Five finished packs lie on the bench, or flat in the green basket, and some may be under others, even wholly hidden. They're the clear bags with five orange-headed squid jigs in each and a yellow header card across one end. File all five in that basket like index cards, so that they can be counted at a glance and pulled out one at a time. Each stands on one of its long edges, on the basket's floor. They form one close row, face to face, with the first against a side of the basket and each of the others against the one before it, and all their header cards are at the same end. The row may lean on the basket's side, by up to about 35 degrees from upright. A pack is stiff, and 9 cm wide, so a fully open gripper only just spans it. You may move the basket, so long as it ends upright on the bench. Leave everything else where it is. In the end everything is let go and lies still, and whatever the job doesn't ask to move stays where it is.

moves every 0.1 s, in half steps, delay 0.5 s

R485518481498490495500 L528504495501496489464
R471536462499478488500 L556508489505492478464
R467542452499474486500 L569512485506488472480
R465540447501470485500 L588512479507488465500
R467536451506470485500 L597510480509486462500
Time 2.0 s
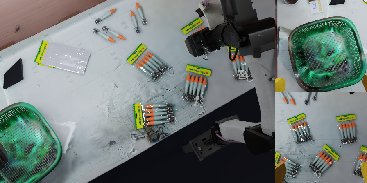C575 R550691344477589540587501549094 L397693257476588542588502547094

R469536456505472487500 L592510481506486463500
R469540456504470484500 L595512480506484460500
R468542458504470484500 L595514479507482458500
R470540459506472485500 L589516478506484460500
R471542457506472485500 L579512479506484463500
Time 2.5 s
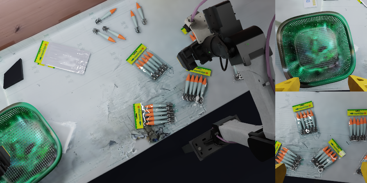C575 R543699336478592533580498561094 L405694256483589543586493550059

R469542456506470485500 L570510483506484464500
R472538460505474487500 L562510486504488468500
R470542459503474486500 L559510487504488471500
R470546459503472486500 L559508487504488472500
R472546460503474486500 L554508488504490475500
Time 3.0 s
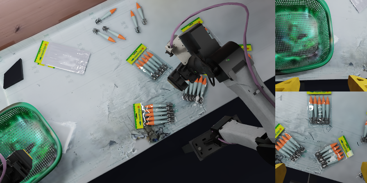C575 R536710325481594527564491576094 L420697253497589546579474556059

R472550460501474485500 L549506493506490476500
R469554461501474485500 L547506493506490476500
R470552463501476485500 L543506496505492478500
R468558462501476485500 L541504495504492480500
R468558462501474485500 L540506497504490480500
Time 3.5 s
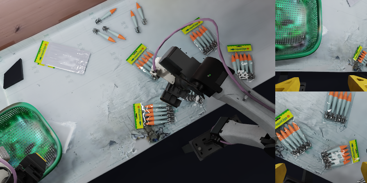C575 R529719315485596523544486589094 L431699251507588547570462560059

R472556464501476485500 L537506495505492482500
R472560464500474484500 L534506496505492482500
R472564464501472485500 L530506496505492482500
R474560468501472485500 L528508499505494482500
R479568471501472485500 L526508498504494484500
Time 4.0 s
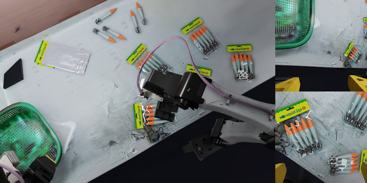C575 R521731305491598519521483596094 L438701250514586550563453562059

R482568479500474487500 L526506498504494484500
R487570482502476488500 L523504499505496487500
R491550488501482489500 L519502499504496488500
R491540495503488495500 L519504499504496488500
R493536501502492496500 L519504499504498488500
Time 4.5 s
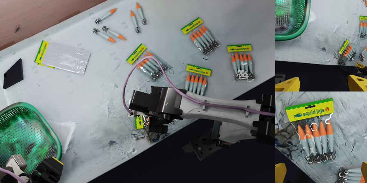C575 R516743297497599517502483599094 L443704249518584552556448564059

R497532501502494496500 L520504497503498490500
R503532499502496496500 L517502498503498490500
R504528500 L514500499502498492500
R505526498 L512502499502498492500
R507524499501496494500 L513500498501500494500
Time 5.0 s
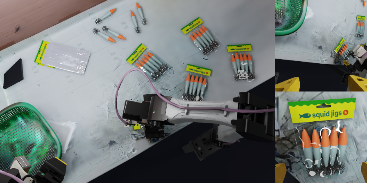C575 R513754295499599516493484598094 L445705249521582553552445565059

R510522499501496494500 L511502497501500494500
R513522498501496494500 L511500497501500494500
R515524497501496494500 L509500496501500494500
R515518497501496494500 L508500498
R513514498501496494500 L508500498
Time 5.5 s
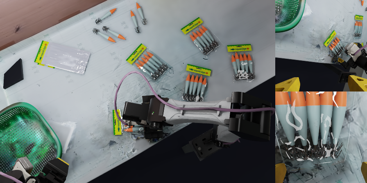C575 R512759295499599517492483598094 L447705249522581554550442565059

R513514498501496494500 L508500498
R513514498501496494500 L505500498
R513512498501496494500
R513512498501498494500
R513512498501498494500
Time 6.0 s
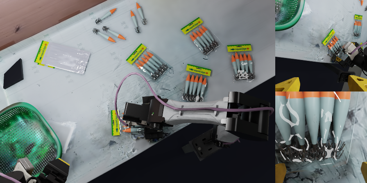C575 R512760295498599517492483598094 L448706248523580555549442565059

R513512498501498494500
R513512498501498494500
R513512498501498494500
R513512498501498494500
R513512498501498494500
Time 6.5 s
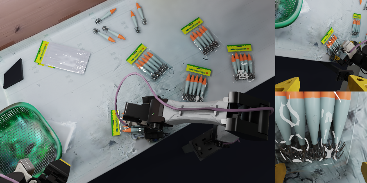C575 R512761295498599517492483598094 L448705248525580555548440564059

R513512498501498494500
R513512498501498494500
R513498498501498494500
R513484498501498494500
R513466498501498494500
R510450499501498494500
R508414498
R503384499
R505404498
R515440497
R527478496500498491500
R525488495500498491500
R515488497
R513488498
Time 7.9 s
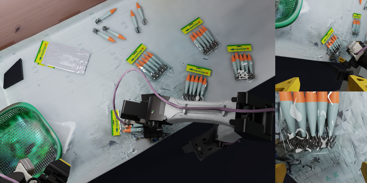C575 R510747295496598517492483598094 L448705248525580555548440564059

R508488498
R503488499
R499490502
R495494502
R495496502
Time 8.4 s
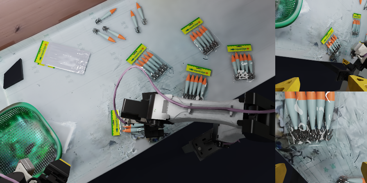C575 R513746295500599517491483598094 L448705248525580555548440564059

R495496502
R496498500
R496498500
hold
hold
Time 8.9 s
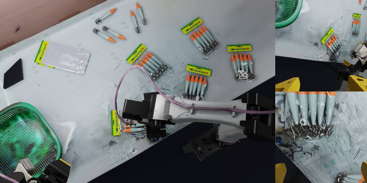C575 R514745295501599517490483598094 L448705248525580555548440564059

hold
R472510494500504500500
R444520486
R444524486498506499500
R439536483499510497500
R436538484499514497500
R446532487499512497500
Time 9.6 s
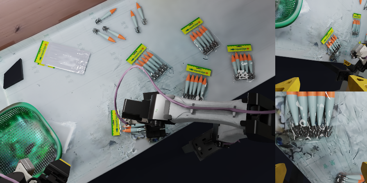C575 R513744295500598517490483598094 L448705248525580555548440564059

R446540487498512499500
R454540489498512499500
R453544486499512497500
R467536489499510497500
R480536494499508497500
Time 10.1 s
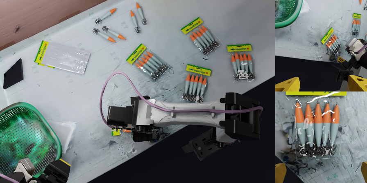C575 R500748291500598517491483598094 L448705248525580555548440564059

R491536500501508498500
R495542502499506497500
R497546501500506496500
R504548500500504496500
R509548500499504493500
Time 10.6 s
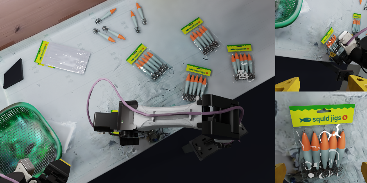C575 R492753289501599517494483598094 L448705248525580555548440564059

R516548500499504493500
R516548500500504491500
R521548500500504491500
R519542499500504491500
R518536501499504493500
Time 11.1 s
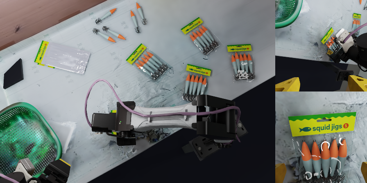C575 R490756289499598517495483598094 L448705248525580555548440564059

R516532500499504493500
R516530500500504491500
R516530500499504490500
R518530501499504490500
R516526500500504491500
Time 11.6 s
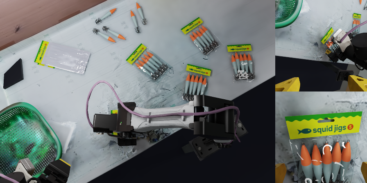C575 R490758289499598517495482598094 L448705248525580555548440564059

R512516499498504495500
R504506500
hold
hold
hold
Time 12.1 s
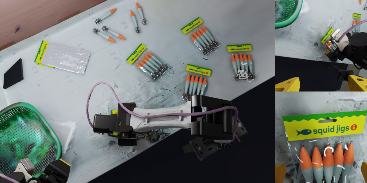C575 R492762289501598517496483598094 L448705248525580555548440564059

hold
hold
R500500504
R497502510499498502500
R495502513
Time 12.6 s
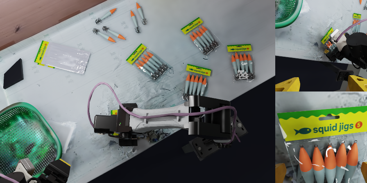C575 R492762289502598517497483598094 L448705248525580555548441564059

R495502518501496503500
R492502519501494503500
R492502519500492504500
R492506514493492505500
R495510509486492504500
R495510504481492506500
R495510502478492507500
R495510497477492508500
R493510496476492510500
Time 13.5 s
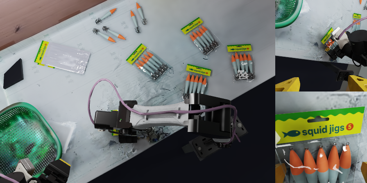C575 R492763292501599517497483598094 L448705248525580555548441564059

R491504495483492507500
R491498495490494506500
R491496495495494504500
R493496496495494504500
R493496496496494503500
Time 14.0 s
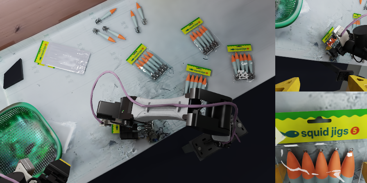C575 R492765294498600507498493600094 L448705248525580555548441564059

R495496497496494503500
R495496497496494503500
R495496497
R496498500
R496498500
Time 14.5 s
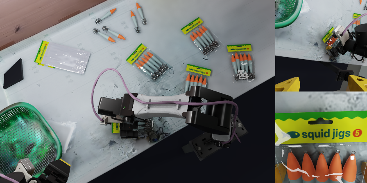C575 R492766294497600502497498600094 L448705248525580555548441564059

R496498500
R496498500
R497498501
R497498501
R497498501
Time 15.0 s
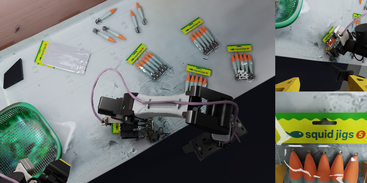C575 R492766294496600500494500600094 L448705248525580555548441564059

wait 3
R497498501502502501479 L527486505510494494500
R497498501502502501479 L554472509518488487500
R497498501502500501484 L559466513521484482500
R497498501502500501484 L547478523522474480500
R497498501502500501484 L533498536519464481500
R499486502 L536518540516468483500
R498474504 L533512540518468483500
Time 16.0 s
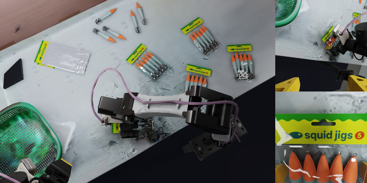C575 R491766294496600500494500600090 L451705248526579555549440563059

R490448497495506502490 L524500545523468483500
R482424491487510502490 L519498544523470483500
R484426487486510501490 L510494540519476485500
R482424479477516501490 L510494537518478487500
R483426473467520498490 L512496536518482487500
